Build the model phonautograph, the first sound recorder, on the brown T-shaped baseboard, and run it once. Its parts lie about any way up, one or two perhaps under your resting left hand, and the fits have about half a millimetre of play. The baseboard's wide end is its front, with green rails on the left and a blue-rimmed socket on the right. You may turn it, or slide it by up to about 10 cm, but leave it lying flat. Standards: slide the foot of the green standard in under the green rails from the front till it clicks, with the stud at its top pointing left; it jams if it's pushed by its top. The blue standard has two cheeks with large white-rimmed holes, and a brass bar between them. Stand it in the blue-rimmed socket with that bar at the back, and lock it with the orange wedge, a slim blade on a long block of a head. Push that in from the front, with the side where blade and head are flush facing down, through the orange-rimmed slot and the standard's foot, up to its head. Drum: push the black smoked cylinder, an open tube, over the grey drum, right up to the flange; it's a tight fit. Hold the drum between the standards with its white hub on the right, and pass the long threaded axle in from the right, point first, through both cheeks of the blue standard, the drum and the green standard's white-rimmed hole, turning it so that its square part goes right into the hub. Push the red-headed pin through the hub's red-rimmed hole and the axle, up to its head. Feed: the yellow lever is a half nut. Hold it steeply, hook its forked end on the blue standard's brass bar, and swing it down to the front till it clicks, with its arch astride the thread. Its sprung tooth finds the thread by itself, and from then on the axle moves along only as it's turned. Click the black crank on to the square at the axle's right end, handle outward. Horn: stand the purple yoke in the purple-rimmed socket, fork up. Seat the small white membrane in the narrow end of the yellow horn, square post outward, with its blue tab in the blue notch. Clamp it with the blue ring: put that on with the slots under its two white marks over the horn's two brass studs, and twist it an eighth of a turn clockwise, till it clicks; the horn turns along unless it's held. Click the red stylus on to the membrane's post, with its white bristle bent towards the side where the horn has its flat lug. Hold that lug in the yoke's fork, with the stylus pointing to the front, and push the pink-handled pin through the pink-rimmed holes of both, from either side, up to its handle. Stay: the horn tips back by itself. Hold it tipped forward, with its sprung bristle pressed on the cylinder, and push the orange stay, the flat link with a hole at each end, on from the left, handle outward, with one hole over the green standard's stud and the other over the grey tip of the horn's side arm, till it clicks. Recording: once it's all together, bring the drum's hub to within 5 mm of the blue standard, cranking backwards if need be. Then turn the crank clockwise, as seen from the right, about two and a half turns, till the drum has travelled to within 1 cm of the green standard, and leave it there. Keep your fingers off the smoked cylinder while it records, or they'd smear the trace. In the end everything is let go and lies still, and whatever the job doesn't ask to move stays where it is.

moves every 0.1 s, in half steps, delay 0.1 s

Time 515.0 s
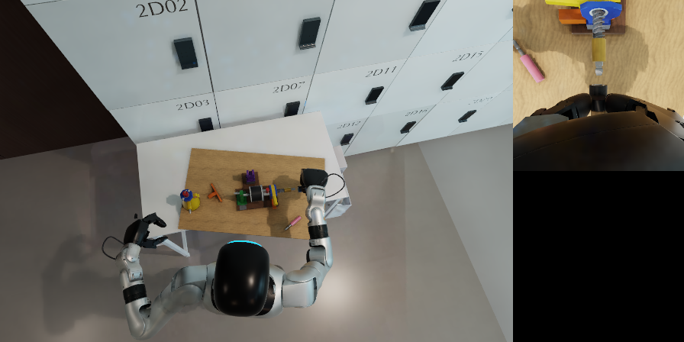C569 R552772339475597498487499599013e558748273 L431762296581557514484498599029e431736229

L500500500500500500505
L500500500500500500505
L500500500500500500505
R498498499 L500500500500500500505
R496498498 L500500500500500500505
R491498500 L500500500500500500505
R486500497 L500500500500500500505
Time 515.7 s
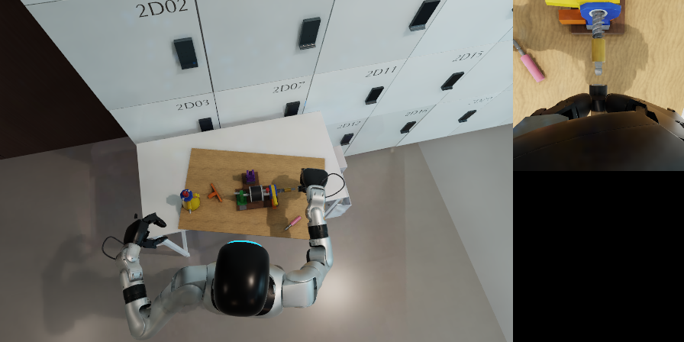C569 R552771339475597498487498599013e558748273 L431762296581557514484498599029e431736229

R486502497 L500500500500500500505
R487502498 L502500501500500500505
R495504497 L500500500500500500505
R495504497 L500500500500500500505
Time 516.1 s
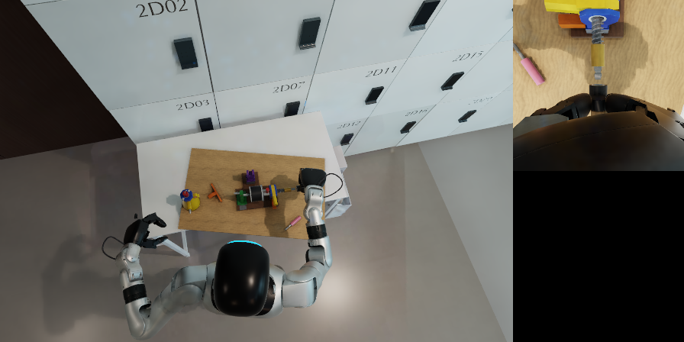C569 R550771339476597499487498599013e558748273 L431762296581556514484498599029e431736229

R495504497 L500500500500500500505
R495504497 L500500500500500500505
R492504498 L500500500500500500505
R492504498 L500500500500500500505
R492502498 L502500501500500500505
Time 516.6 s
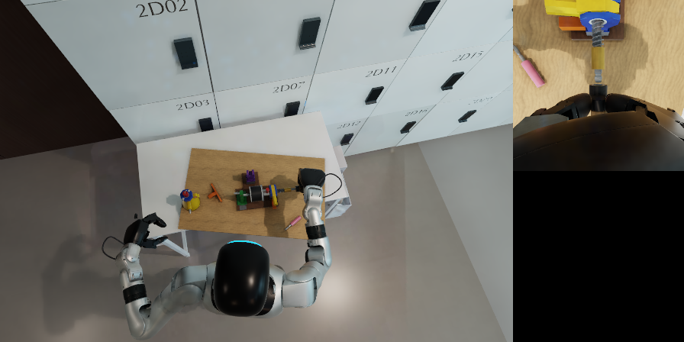C569 R549771339475597498487498599013e557748273 L431762296581557514484498599029e431736229

R492502498 L500500500500500500505
R492502498 L500500500500500500505
R492502498 L500500500500500500505
R494500499 L500500500500500500505
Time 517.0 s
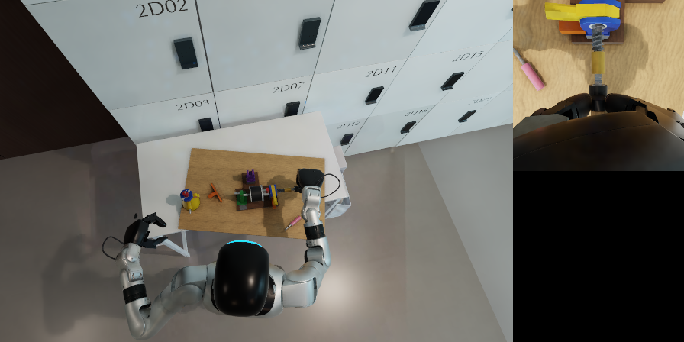C569 R548771339475597498487498599013e557749273 L432762296581557514484498599029e431736229

R490502497 L500500500500500500505
R486502497 L500500500500500500505
R486500497 L500500500500500500505
R490502497 L500500500500500500505
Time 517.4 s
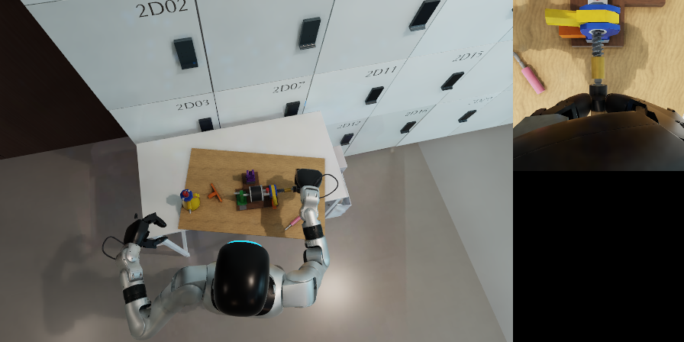C569 R547771339475597498487498599013e556749273 L432762296581557514484498599029e431736229

R490502497 L500500500500500500505
R490502497 L500500500500500500505
R487502498 L500500500500500500505
R489502499 L500500500500500500505
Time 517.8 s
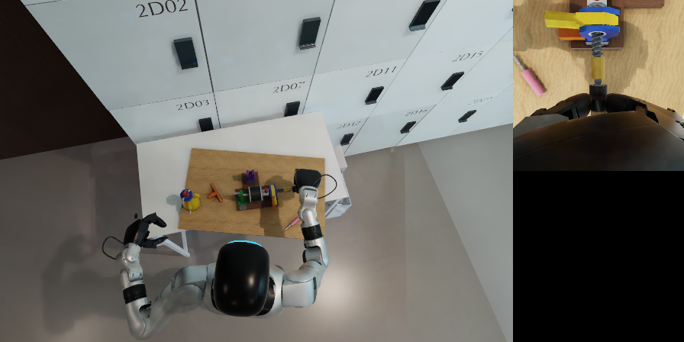C569 R546771339475597499488498599013e555749273 L432762296581557514484498599029e431736229

R492502498 L500500500500500500505
R494502499 L500500500500500500505
R496502500 L500500500500500500505
R496502500 L500500500500500500505
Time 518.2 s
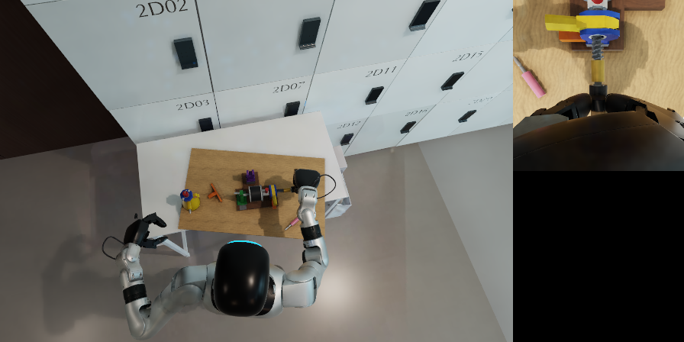C569 R545771338475597499488498599013e555749273 L432762296581557514484498599029e431736229

L500500500500500500505
L500500500500500500505
L500500500500500500505
R496500500 L500500500500500500505
R494500499 L500500500500500500505
R494500499 L500500500500500500505
R494500499 L500500500500500500505
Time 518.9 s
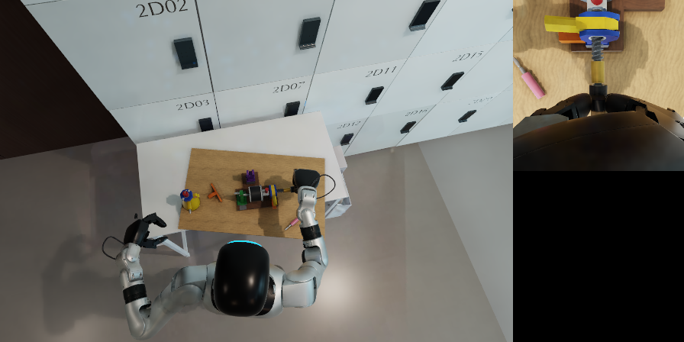C569 R545771338475597499488498599013e555749273 L432762296581557514484498599029e431736229

R494500499 L500500500500500500505
R492500498 L500500500500500500505
R494500499 L500500500500500500505
R496500500 L500500500500500500505
R496502498 L500500500500500500505
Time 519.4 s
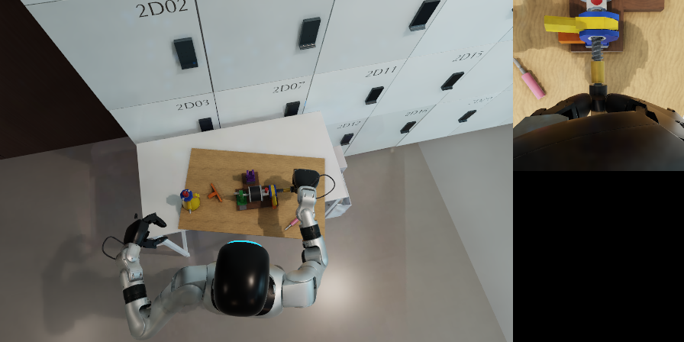C569 R545771338476597499488498599013e555750274 L432762296581557514484498599029e431736229

R496502498 L500500500500500500505
L500500500500500500505
L500500500500500500505
L500500500500500500505
L500500500500500500505
L500500500500500500505
L500500500500500500505
L500500500500500500505
R500500500 L500500500500500500505
R502500501501500498490 L500500500500500500505
R502500501500500500518 L500500500500500500505
R502500501500500500518 L500500500500500500505
R502500501500500500515 L500500500500500500505
R508498502503504499510 L500500500500500500505
R510498503503504499508 L500500500500500500505
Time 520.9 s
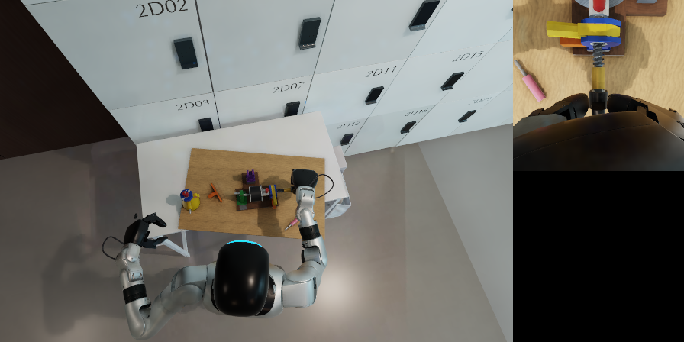C569 R543771338475597498486499599019e554750274 L432762296581557514484498599029e431736229

R510498503503504499507 L500500500500500500505
R508498502501504498506 L500500500500500500505
R506498501500502500506 L500500500500500500505
R506500501501502498505 L500500500500500500505
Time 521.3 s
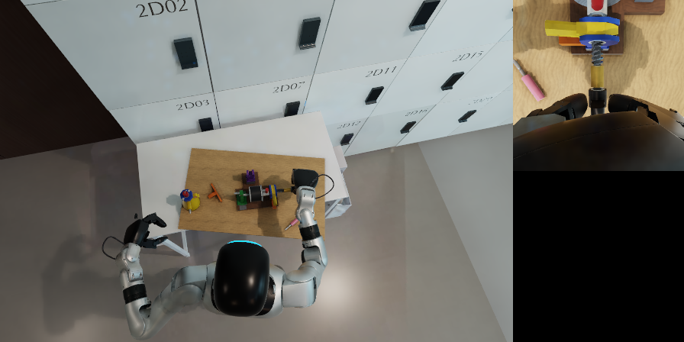C569 R544771338475597499487498599021e554750274 L432762296581557514484498599029e431736229

R504500500501500498505 L500500500500500500505
R503500499500500500505 L500500500500500500505
R503500499500500500505 L500500500500500500505
R500500500500500500505 L500500500500500500505
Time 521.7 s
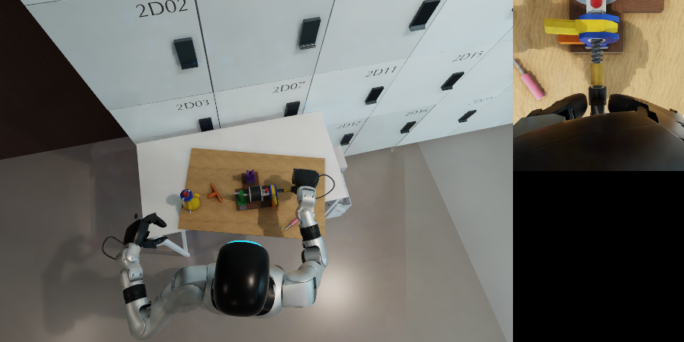C569 R544771339475597499488498599021e555749274 L432762296581557514484498599029e431735229

R500500500500500500505 L500500500500500500505
R500500500500500500505 L500500500500500500505
R504482500500500500505 L505472504499510511505
R509462500500500500505 L508444506497520521505
R516444503501502503505 L508444511496524531505
R519438507502506505505 L506456516497522534505
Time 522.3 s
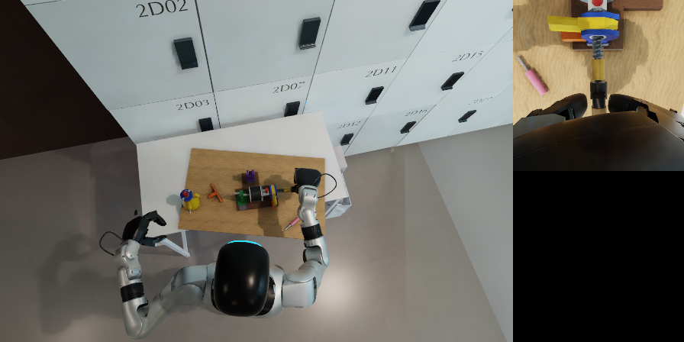C569 R546768339477597499488498599021e556748274 L432757296577564507492498600029e429733230

R534440499497514514505 L500476518498516537505
R547442490497518521505 L496486518498512537505
R546452489497518521505 L496494513499508529505
R546460478498516526505 L496496518500508531500
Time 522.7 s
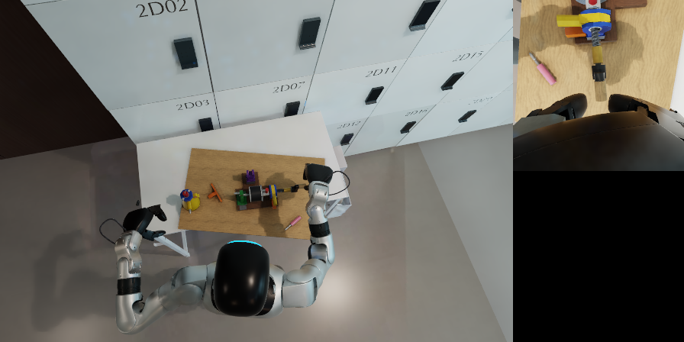C569 R553758338471596500497499600021e560745275 L433752299563578498503500600029e425728234

R552468467498516530505 L493498523501508534500
R544474470498514526505 L495500520502506528500
R542480465498512528505 L495502520504506529500
R544486455498512532505 L495502524504506533500
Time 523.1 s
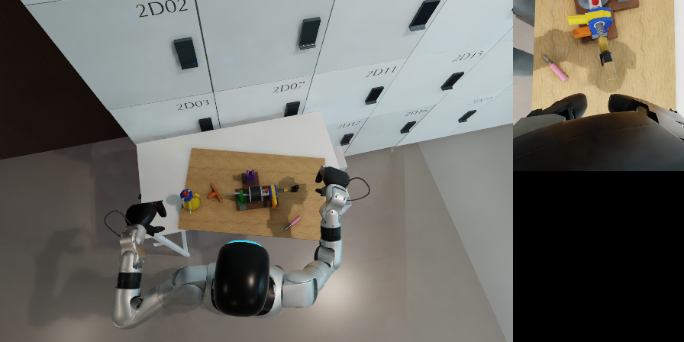C569 R562754333458591502507501600021e564743272 L432752302548588496508500600029e423725237

R539488461500510527505 L496502522504506529500e488478521
R535488457502508528505 L495502524507506528500e489478522
R539492448502510532505 L493504528509506531500
R536494453502510528505 L494502526509506527500
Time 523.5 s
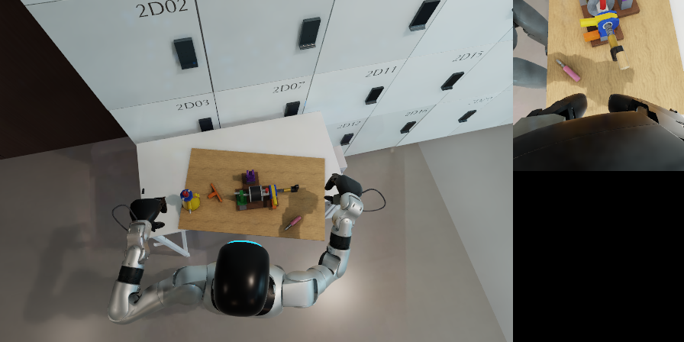C569 R570753325444583504514505599021e567744267 L432752306532595496513499599029e421722240

R534492452507510528505 L494502526511506528500
R536494444506510529505 L495500529512506530500
R532496449505510527505 L497500525511506528500
R532496449507510526505 L496498527513508529500
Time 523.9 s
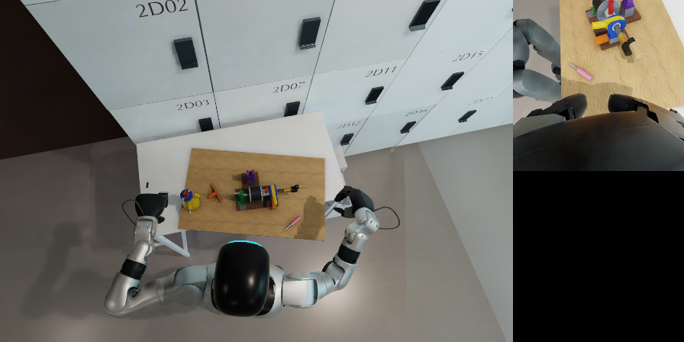C569 R576754316432572509521507598021e568746259 L432752310515599501518497598029e420720244

R533502441508512529505 L497498530517512533500
R534512445509514527505 L499494535522516537496
R528518460509514522505 L501494534524516538500
R516512481507508512505 L502494532524516536500
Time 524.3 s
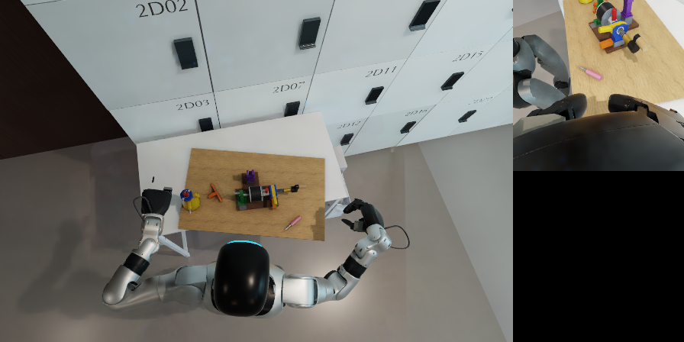C569 R582755307423561518528507596021e568747252 L432752315497599510527492596029e419717248

R507504490505504507505 L505492531525518535500
R499500497503500504505 L505492527524520532500
R497502496501498503505 L508492524526522533500
R496502498501498503505 L510490520526524533500
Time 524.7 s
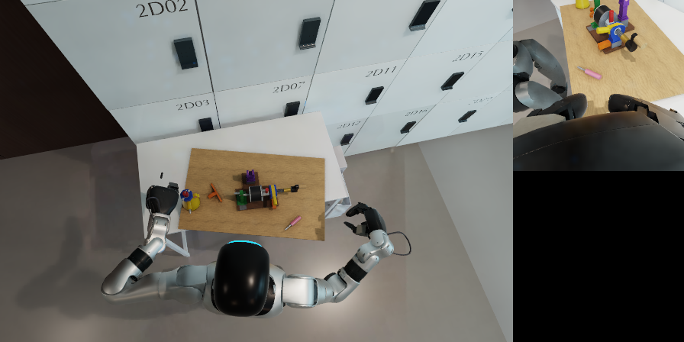C569 R584756305422559522531506595021e567748251 L433751320480595525541485590029e419715252

R496500498501498503505 L511490519526524533500
R498500499501500503505 L513490515525526530500
R499500497499500502505 L514490513525528530500
R501500498500500500505 L514494507524530529500e501514494
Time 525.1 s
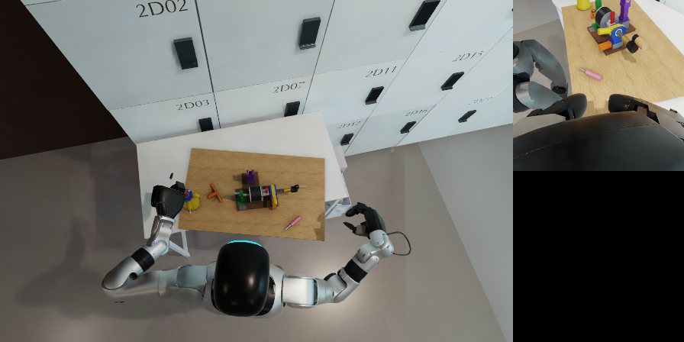C569 R583756305421558521530505595021e567748250 L436750323469585542556481580029e419716254

R500500500500500500505 L518494504524530529500e500514491
R500500500500500500505 L521498499522532528500
R500500500500500500505 L521502494521534530500
R500500500500500500505 L521512488518536527500
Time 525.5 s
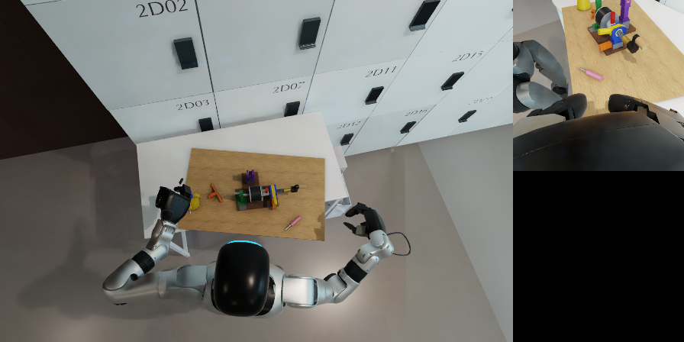C569 R583756305421558521530506595021e567748250 L439749324466574559573481566029e419717252

R500500500500500500505 L522516486516538526500
R500500500500500500505 L525528481513540524500
R500500500500500500505 L525538477509540522500
R500500500500500500505 L527556473502538519500
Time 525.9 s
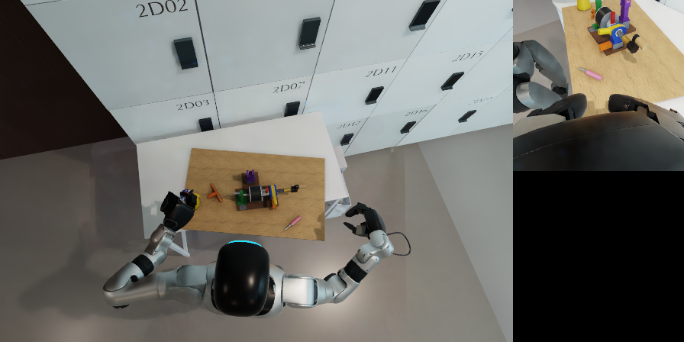C569 R583756305421558521530506595021e567748250 L443751321471563573588487546029e419719251

R500500500500500500505 L526562475498534517500
R500500500500500500505 L521556479496528513500
R500500500500500500505 L516552486493520510500
R500500500500500500505 L512546490492514507500
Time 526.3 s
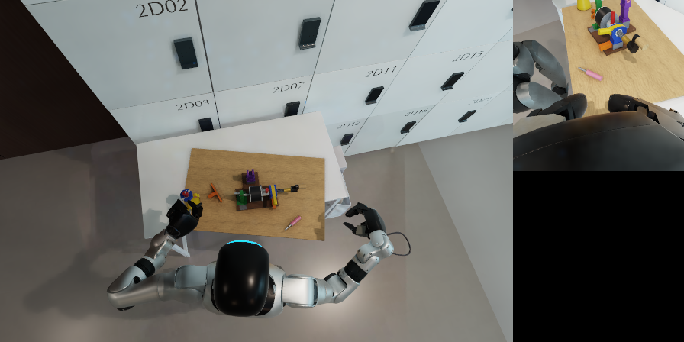C569 R583756305421558521530506595021e567748250 L446760318480560577595494530029e420724250

R500500500500500500505 L511542492493510505500
R500500500500500500505 L506532492494508504500
R500500500500500500505 L505528494495506502500
R500500500500500500505 L506524496495504502500
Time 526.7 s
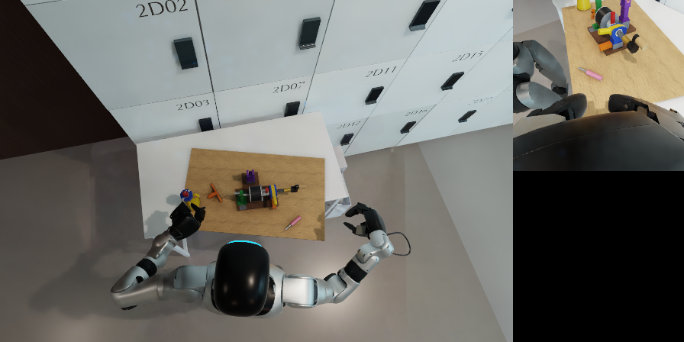C569 R583756305421558521530506595021e567748250 L448765317482561577597497525029e420727250

R500500500500500500505 L505524498495504502500e499504515
R500500500500500500505 L505522498494504504500e498500517
R500500500500500500505 L502524496495502502500
R500500500500500500505 L500522496496500500500
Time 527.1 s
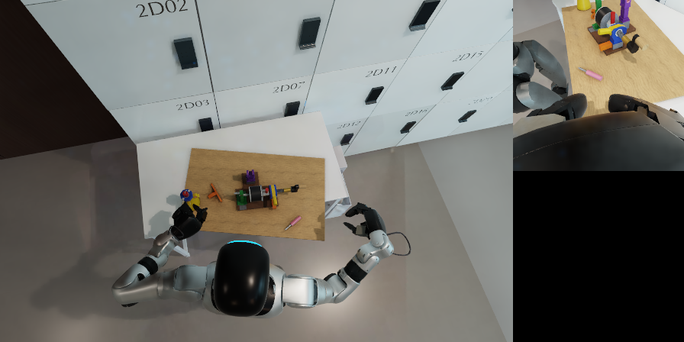C569 R583756305421558521530506595021e567748250 L449768317484563576598499522029e421728252

R500500500500500500505 L501514498
R500500500500500500505 L502508496
R500500500500500500505 L504504497
R500500500500500500505 L504504497
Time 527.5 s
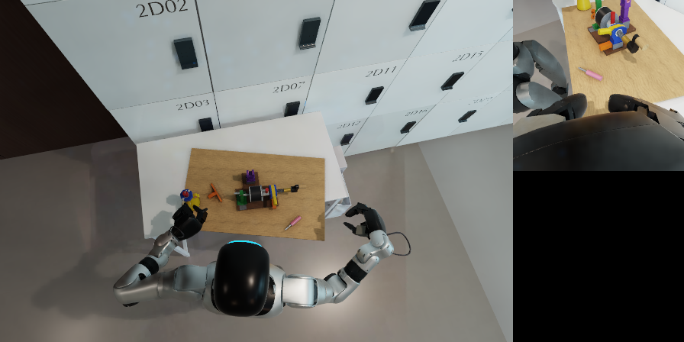C569 R583756305421558521530506595021e567748250 L449770317483564575597499523029e421729252

R500500500500500500505 L501504498
R500500500500500500505 L501504498
R500500500500500500505
R500500500500500500505
R500500500500500500505
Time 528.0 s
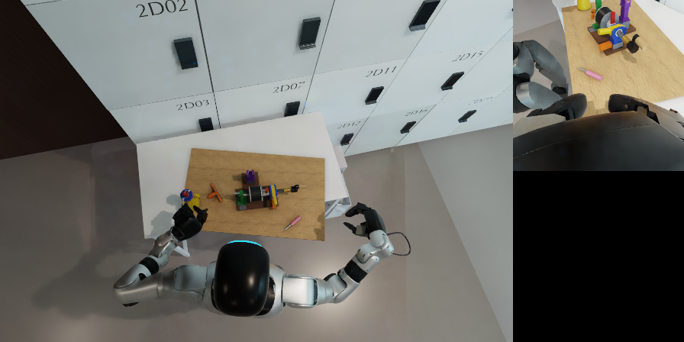C569 R583756305421558521530506595021e567748250 L449771317483564575597499522029e421729252

R500500500500500500505
R500500500500500500505 L497506510
R500500500500500500505 L497512516
R500500500500500500505 L496518518
R500500500500500500505 L496516509
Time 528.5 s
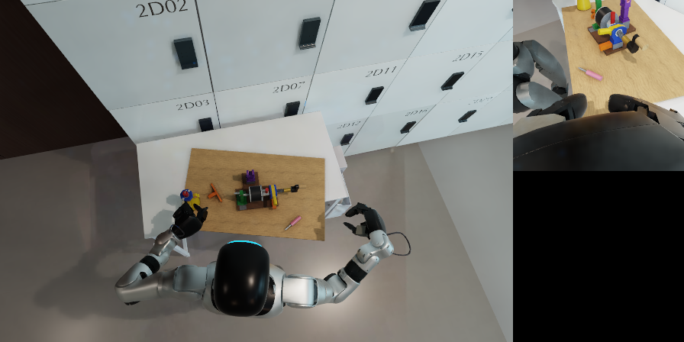C569 R583756305421558521530506595021e567748250 L449771319484563576598498522029e421731253

R500500500500500500505 L496514507
R500500500500500500505 L496514507e498500517
R500500500500500500505 L497514510497500501500e499500520
R500500500500500500505 L493516510
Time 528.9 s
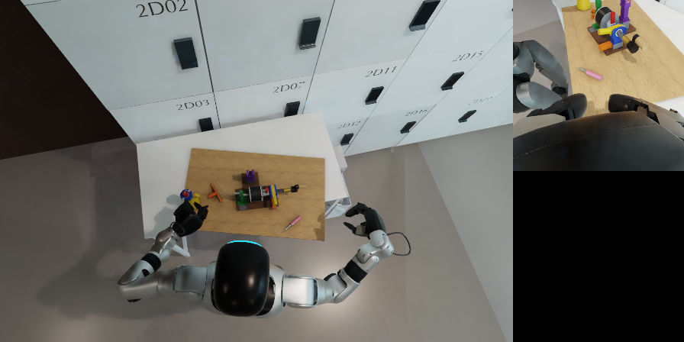C569 R583756305421558521530506595021e567748250 L449773321484563576598499521029e422732255

R500500500500500500505 L493516510
R500500500500500500505 L495510506
R500500500500500500505 L497506501
R500500500500500500505
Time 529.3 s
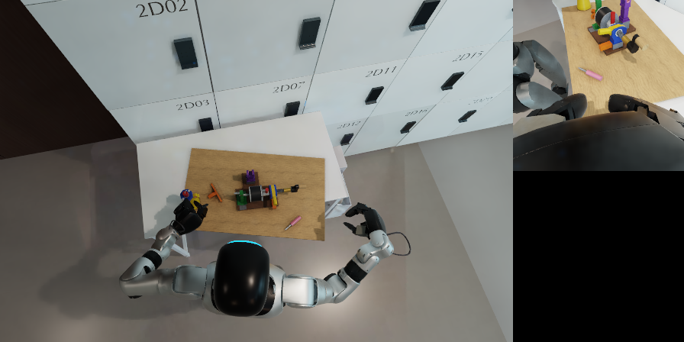C569 R583756305421558521530506595021e567748250 L448775323484563576598500522029e422733257

R500500500500500500505
R500500500500500500505
R500500500500500500505 L498502499497500501473
R500500500500500500505 L498502499498500499473
R500500500500500500505 L497500501498500499483
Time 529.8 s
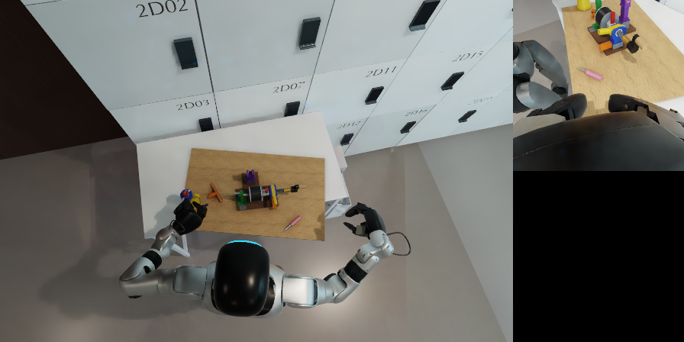C569 R583756305421558521530506595021e567748250 L448775322483564575598500522016e422733257

R500500500500500500505 L499500502498500499491
R500500500500500500505 L500500500500500500491
R500500500500500500505 L500500500500500500491
R500500500500500500505
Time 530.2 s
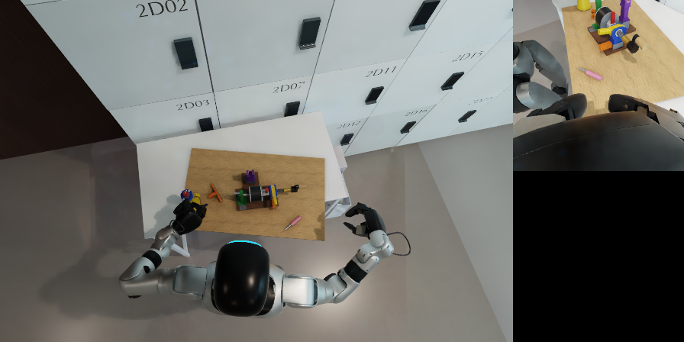C569 R583756305421558521530506595021e567748250 L448775323484564575598500521012e422732257

R500500500500500500505
R500500500500500500505
R500500500500500500505
R500500500500500500505 L500480496
R500500500500500500505 L502458492
R500500500500500500505 L492430494500496491491
R500500500500500500505 L482408505502492483491
R500500500500500500505 L472410511497484474491
